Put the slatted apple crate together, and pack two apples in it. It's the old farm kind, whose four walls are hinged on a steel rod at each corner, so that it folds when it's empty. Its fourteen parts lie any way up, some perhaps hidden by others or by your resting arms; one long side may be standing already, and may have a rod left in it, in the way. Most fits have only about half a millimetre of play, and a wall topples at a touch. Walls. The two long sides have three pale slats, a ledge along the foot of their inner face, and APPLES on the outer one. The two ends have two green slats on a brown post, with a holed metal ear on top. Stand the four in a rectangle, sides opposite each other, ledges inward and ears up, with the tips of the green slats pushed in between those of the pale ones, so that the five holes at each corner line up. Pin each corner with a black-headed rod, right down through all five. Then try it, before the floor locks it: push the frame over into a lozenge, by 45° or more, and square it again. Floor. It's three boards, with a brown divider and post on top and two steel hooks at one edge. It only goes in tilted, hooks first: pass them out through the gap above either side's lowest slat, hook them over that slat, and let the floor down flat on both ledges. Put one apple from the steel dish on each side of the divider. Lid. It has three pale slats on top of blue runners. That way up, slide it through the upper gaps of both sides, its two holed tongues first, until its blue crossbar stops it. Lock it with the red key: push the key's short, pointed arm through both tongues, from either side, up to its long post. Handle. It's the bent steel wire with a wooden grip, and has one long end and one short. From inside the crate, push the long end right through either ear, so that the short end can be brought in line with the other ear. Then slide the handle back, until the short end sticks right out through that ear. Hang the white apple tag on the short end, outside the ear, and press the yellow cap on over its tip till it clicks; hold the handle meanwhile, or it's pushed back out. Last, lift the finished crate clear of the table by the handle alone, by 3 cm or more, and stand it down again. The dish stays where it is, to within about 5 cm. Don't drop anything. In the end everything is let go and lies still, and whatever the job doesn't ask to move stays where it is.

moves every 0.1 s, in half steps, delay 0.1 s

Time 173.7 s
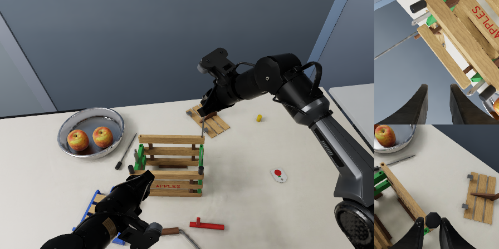C549 R510612367452576543568502573014 L475628319538549579438576483023

R500496500
hold
hold
R502494500504500500490
R502490502
R502490502
R502490502
R502490502
R502490502
R502490502
R502490502
R502492502
R502492502
R500492502
R502492502
R502492502
R500492502
R500494502
R500494502
R500494502
R500494502
R500494502
R500494502
R500494502
R500494500
R500496500
R500496500
R500496500
R500496500
R500496500
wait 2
R502494502504500500490
R502490504506500501490
R502492502506500501490
R502496502
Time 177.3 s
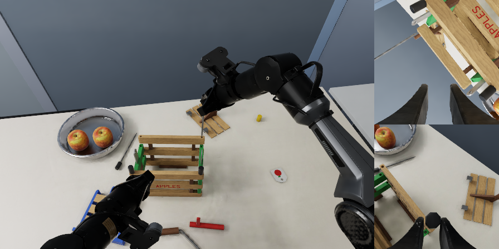C549 R510611367451575544568501573014 L475628319538549579438576483023

hold
hold
hold
hold
hold
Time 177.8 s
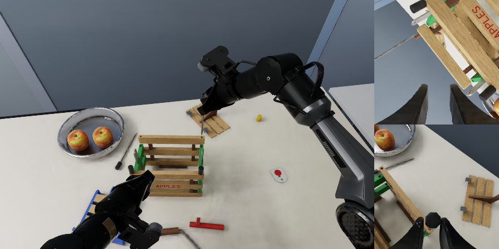C549 R510610368451575545568501573014 L475628319538549579438576483023

hold
hold
hold
R502502498
hold
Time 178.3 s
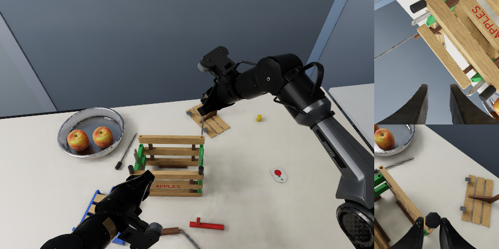C549 R510611368451575545568500573014 L475628319538549579438576483023

hold
hold
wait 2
R500506500
R500512502
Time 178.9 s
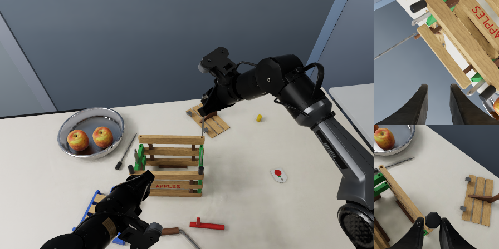C549 R510611367451575545568500573014 L475628319538549579438576483023

R500514502
R500516502
R500516502
R500512502
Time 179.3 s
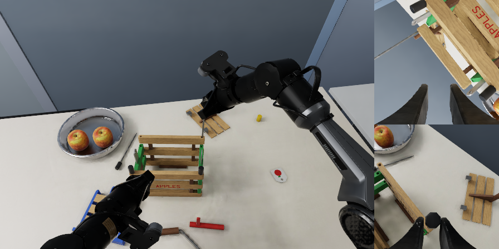C549 R510613367451575545568500573014 L475628319538549579438576483023

R500506502
hold
hold
hold
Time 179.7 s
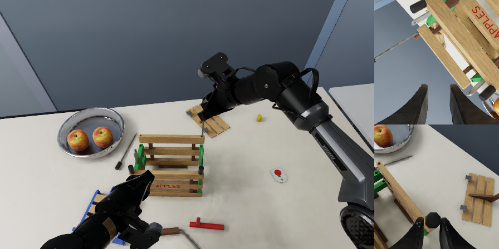C549 R510614368452575545568500573014 L475628319538549579438576483023

R500512500
R500522502
R498528502
R498528502
R498526502
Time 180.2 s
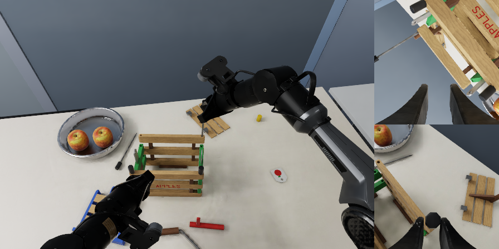C549 R510616368451574546568499573014 L475628319538549579438576483023

R498530502
R496536502
R496540504494498499490
R496542504492498497490
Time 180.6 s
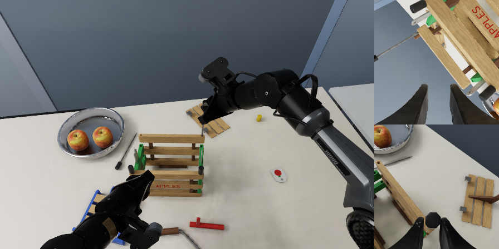C549 R510616368451573547568498573014 L475628319538549579438576483023

R496542504492498497490
R496542502492500497490
R496542502492500497490
R498542502491500495490
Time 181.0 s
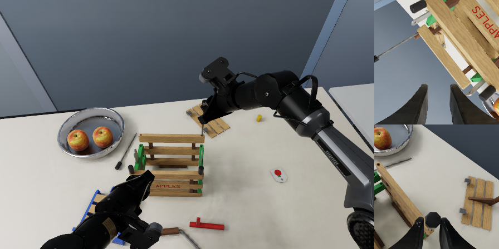C549 R510616368450572548568498573014 L475628319538549579438576483023

R500542502491500495490
R500542502491500495490
R500540502491500495490
R500538500491498495490
R500538500491498495490
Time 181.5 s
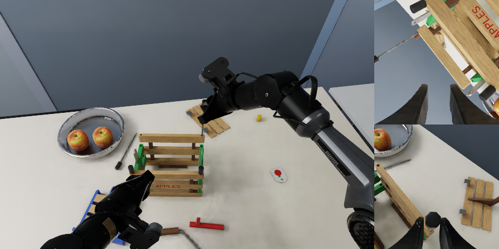C549 R510616369450571549568498573014 L475628319538549579438576483023

R500538498491498495490
R498538498491498495490
R498538498491498495490
R500536496491498495490
R500536496491498495490
R500536496491498495490
R498536496491498495490
R498536496491498495490
R500526496493498495490
R500514496493500495490
R500506496491498495490
R503498494491498495490
R503500492491500495490
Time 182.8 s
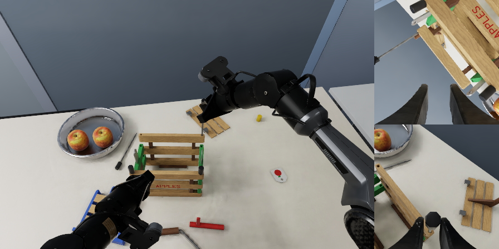C549 R509616369450572548568499573014 L475628319538549579438576483023

R505502491492500497490
R505502491494500497490
R505502491
R505502491
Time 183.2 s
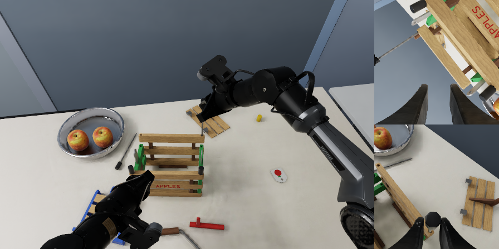C549 R509616369450573546567499574014 L475628319538549579438576483023

R505502491
R505500493
R503498494
R502488500
R502484504
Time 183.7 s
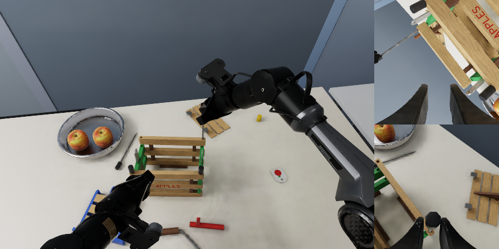C549 R509619367451576543567502574014 L475628319538549579438576483023

R502486504
R502486504
R502486504
R500488504
R500488504
R500488502
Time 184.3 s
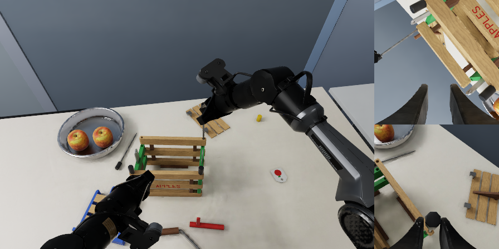C549 R510619368451576543567501574014 L475628319538549579438576483023

R500490502
R498490502
R498494500
R498498498500500502490
R498494496502500502490
R497490494
R499492494
R496496496
R496502498
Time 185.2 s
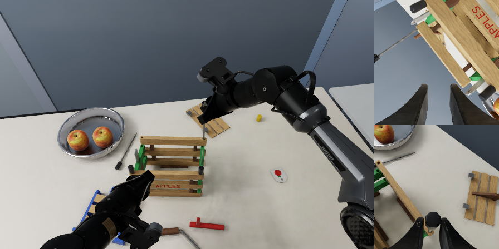C549 R510617367451575544567500574014 L475628319538549579438576483023

R496506498
R498506498
R496506498
R498504498
R498504498
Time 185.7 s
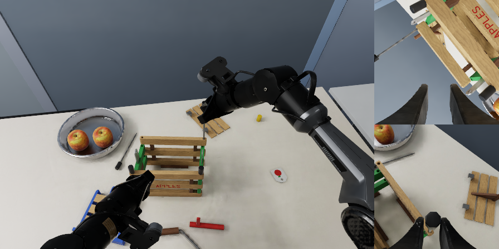C549 R510617367451575544567500574014 L475628319538549579438576483023

R498504498
hold
hold
hold
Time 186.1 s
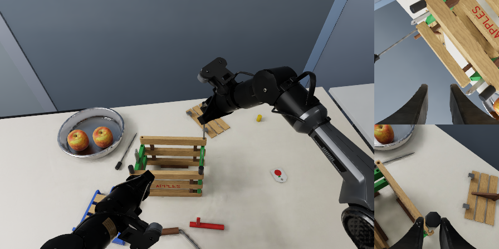C549 R510617367451575544567500574014 L475628319538549579438576483023

hold
R498500496
R497500492
R497500494
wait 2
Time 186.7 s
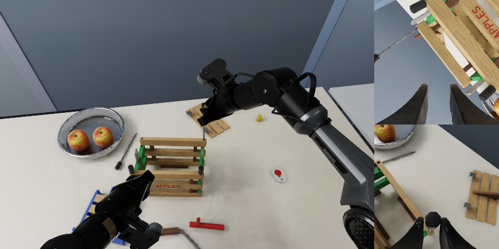C549 R510618366451576544567500574014 L475628319538549579438576483023

hold
R496498498
R495498493
R496500496
hold
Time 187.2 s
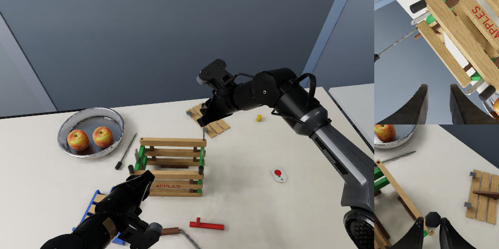C549 R510618366451576544567500574014 L475628319538549579438576483023

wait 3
R496500498
R494498497
R494498497
R496498498
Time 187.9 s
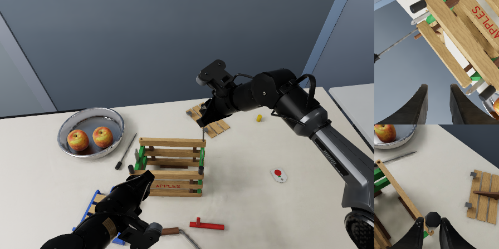C549 R509618365451575544567500574014 L475628319538549579438576483023

hold
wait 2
R502506498502502502490
R504514496
R506518497504502504490
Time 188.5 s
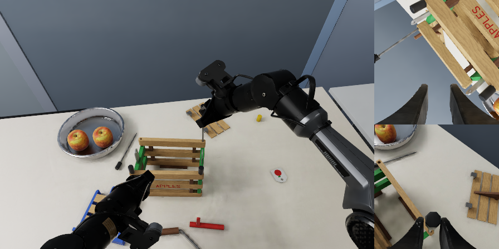C549 R509618365451575545568500574014 L475628319538549579438576483023

R504514498
R504514498
R506514499502500504490
R506516497
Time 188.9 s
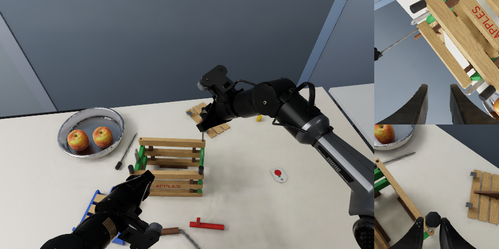C549 R509620364451573547569500573014 L475628319538549579438576483023

R506516497502500504490
R506510499
R504506500
R504504500
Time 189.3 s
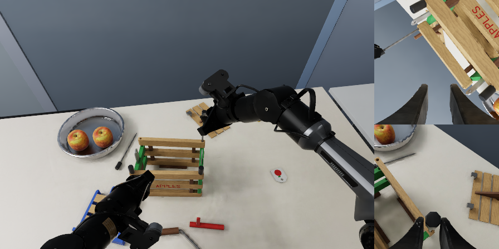C549 R510622364449572548569500573014 L475628319538549579438576483023

R504504500
R504504500
R502504500
hold
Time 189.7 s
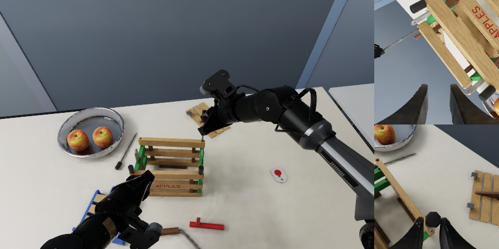C549 R510622364449572547569501573014 L475628319538549579438576483023

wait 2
R500518500500500500509
R500534500
R500548502
R498550502
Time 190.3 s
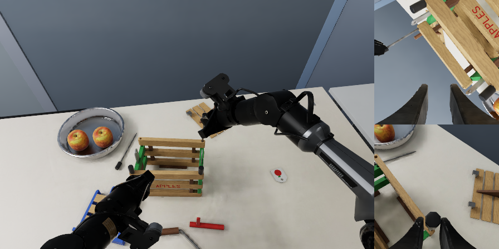C549 R510626364449572547568501573014 L475628319538549579438576483023

R498548502
R498548504
R498552502
R498556502
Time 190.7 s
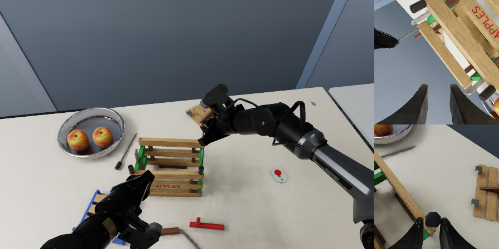C549 R510633363448571548569501573014 L475628319538549579438576483023

R498556504
R498552502
R498544502
R498530502
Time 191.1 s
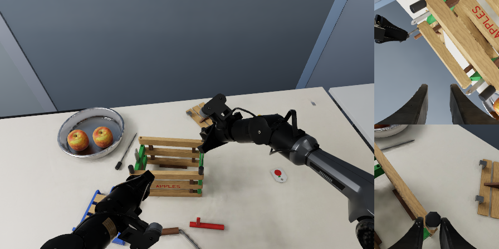C549 R510640363448571548568501573014 L475628319538549579438576483023

R498524502
R498524502
R498524502
R498526502
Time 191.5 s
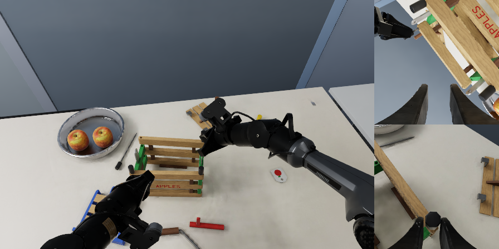C549 R510643363448571548568501573014 L475628319538549579438576483023

R498526502
R498524502
R498518502
R498512502
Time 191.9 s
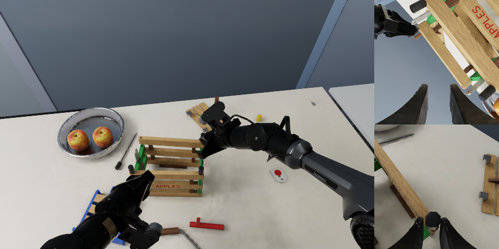C549 R510646363448571548568501573014 L475628319538549579438576483023

R498508502
R498508502
R498508502
R498506502
R498504500
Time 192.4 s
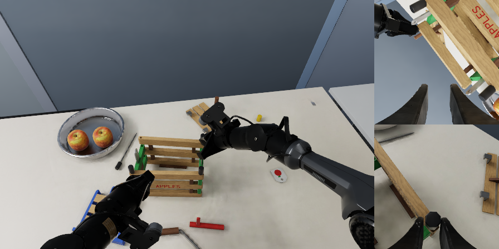C549 R510647363448571547568501573014 L475628319538549579438576483023

R498502500
hold
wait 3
R500500500500502498517 L489498509497492494500
R502500500500502498517 L478496520493484487500
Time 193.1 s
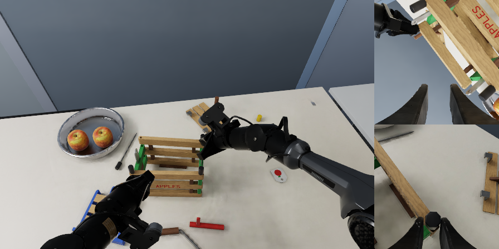C549 R510648364449572547569501573018 L474628320538549579438576483023

R500498500500500498509 L466494532488474479500
R500498500 L461492538487466470500
L461488540486464464500
L459488538486464462500
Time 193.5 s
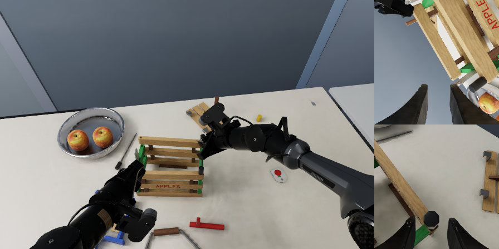C549 R510648364449572548569501572030 L467628325530550581451581468023

R505490495 L460490536486464464500
R511482489500498502500 L464492534486464462500
R518474482 L466494532486464462500
R523470478 L464496530486464460500
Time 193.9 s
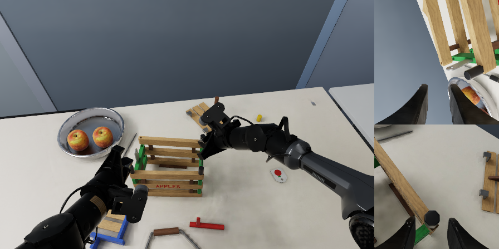C549 R511646363449571548568500573030 L460628330522551583475585454023

R520480482 L465498528488464460500
R514492487 L465500526488464460500
R507500491 L467500524488466460500
R507502493 L469500525488466460500
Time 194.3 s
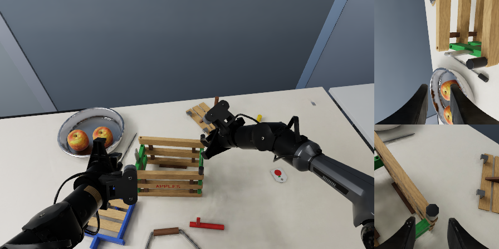C549 R512643361448571548568500573030 L454629334516553583499584446023

R507500495 L473502523489466458500
R507500495 L475502521491466459500
R505500495 L475504521491468459500
R502500496 L476504519491468459500
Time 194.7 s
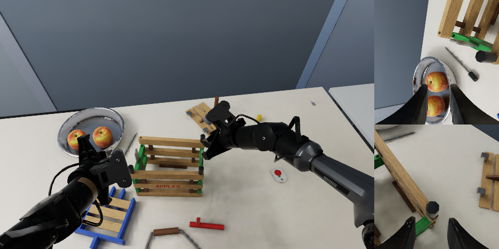C549 R513643361448571547568501573030 L449631337511557582526578443023

L478504520493468457500
L482504518493466457500
L482504518493466457500
L484504518493466457500
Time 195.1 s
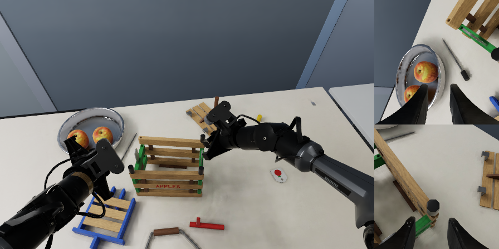C549 R513643360448572547568501573030 L444634339507560580552566446023

L484506518493466459500
L484506516493466459500
L486506516495466459500
L486508515495466459500
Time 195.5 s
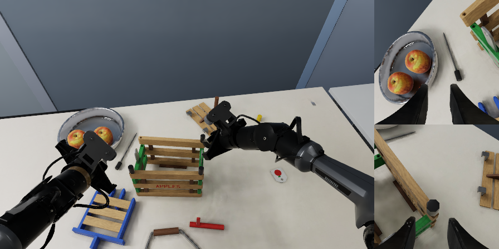C549 R513643360448572547568501573030 L441637341504563578574550455023

L486508515495466457500
L488508515495466457500
L490506517497466457500
L492506517497466457500
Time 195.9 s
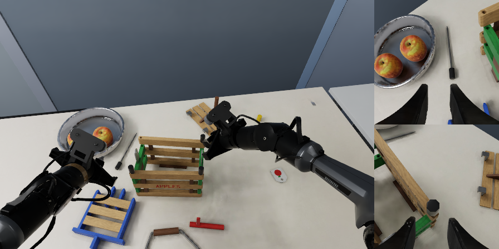C549 R513643360448572547568501573030 L437641342502566575592529472023

L494506517497466459505
L494506515497466459505
L496506516497466459500
L494508515497466459500
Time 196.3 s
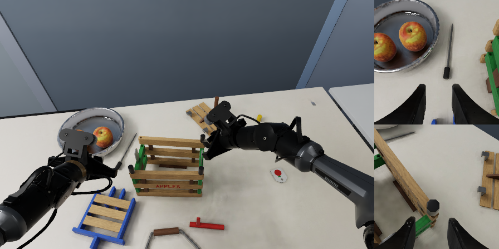C549 R513643360448572547568501573030 L436643343502569573599511488027

L496508516497466459500
L496508516499466460500
L498506516499466460500
L498506518499466460500
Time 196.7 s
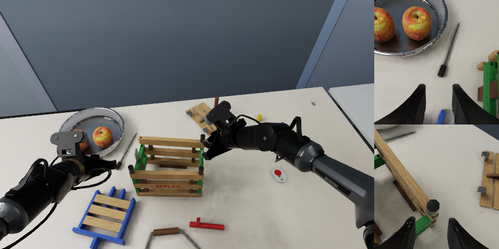C549 R513643360448572547568501573030 L434647344502572570599490507027

L500504518499464460500
L500504518499464460500
L502506518499464460500
L500506518498464462500
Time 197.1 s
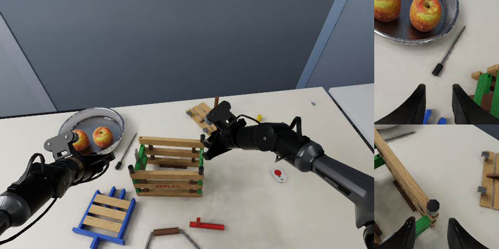C549 R513643360448572547568501573030 L434650345503574567591471528027

L502506518498464462500
L500506518498464462500
L502504518498464462500
L502504520498464462500
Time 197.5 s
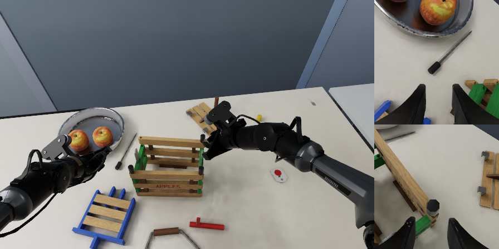C549 R513643360448572547568501573030 L434653346504576565576456547027

L502504520498464462500
L502506520498462462500
L502506518498462464500
L502504520498462464500
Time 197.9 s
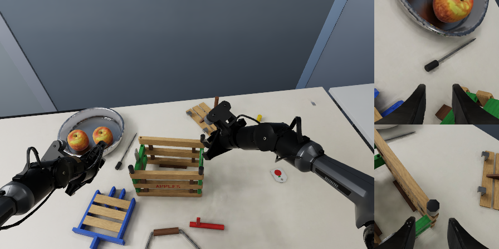C549 R513643360448572547568501573030 L434656348507578563555445562027

L502504520498462464500
L502504520498462464500
L502506520498462464500
L502506520498462464500
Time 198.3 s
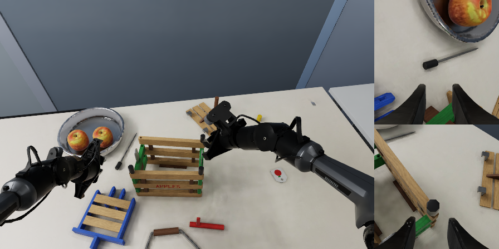C549 R513643360448572547568501573030 L434659349508579561530440574027

L502504520498462464500
L504504521498460466500
L502498518501472476500
L502498518501474478500
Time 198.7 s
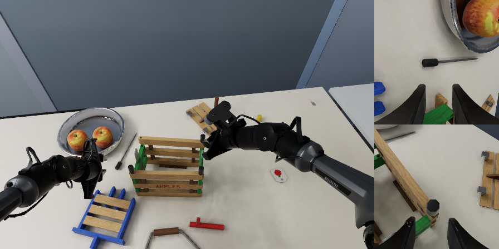C549 R513643360448572547568501573030 L434662351510580560502440580027

L502500518499474476500
L500500518501476478500
L500500518499474476500
L500502518499472476500
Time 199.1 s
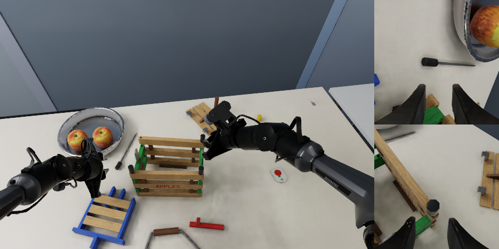C549 R513643360448572547568501573030 L435664352512580559484443581027

L500500516498476480500
L500496514502484486500
L499492512503492494500
L499490510504496498500
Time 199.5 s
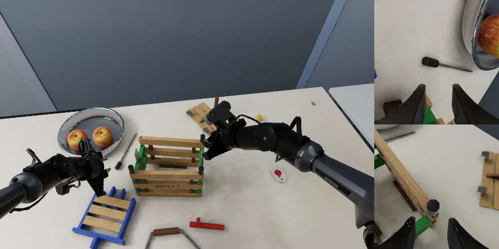C549 R513643360448572547568501573030 L435665353513580558469448579027

L497490510
L499490510
L499490510
L499494506
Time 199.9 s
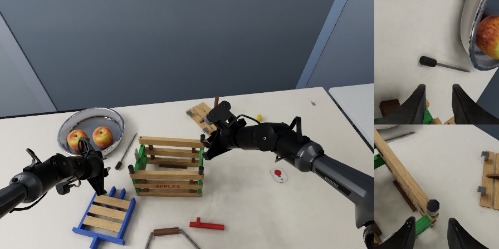C549 R513643360448572547568501573030 L435665354513580559468447578027

L500496502
hold
hold
L502506502497488490500
L501512506495476477500
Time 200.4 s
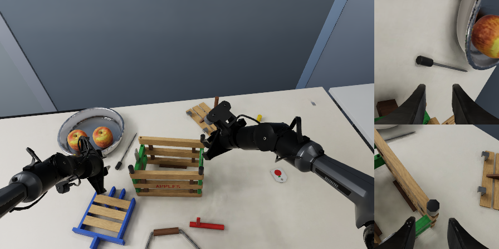C549 R513643360448572547568501573030 L435664354512579560468446578027

L503518508492466469500
L505520509490462465500
L503520508490460465500
L503518508490458465500
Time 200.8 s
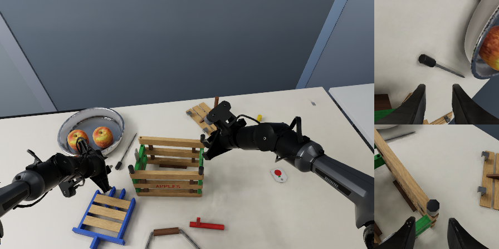C549 R513643360448572547568501573030 L435667355514580558446457572027

L503518510490458465500
L503520510490458465500
L503520508490458465500
L505522509490458465500
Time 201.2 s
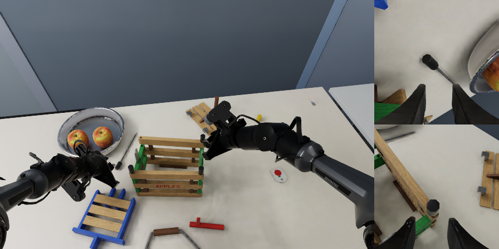C549 R513643360448572547568501573030 L436670357516580558427470561027

L505520507490462467500
L505518507490464469500
L505514505491470475500
L505514505493472475500
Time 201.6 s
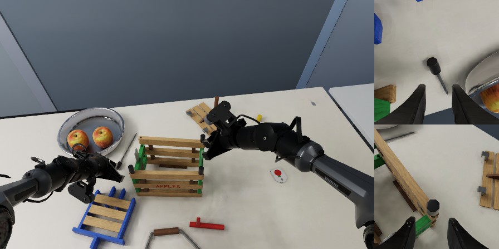C549 R513643360448572547568501573030 L436673358517581557412486546027

L508516503491470475500
L508514503493474477500
L506510501494482483500
L504506500497490492500
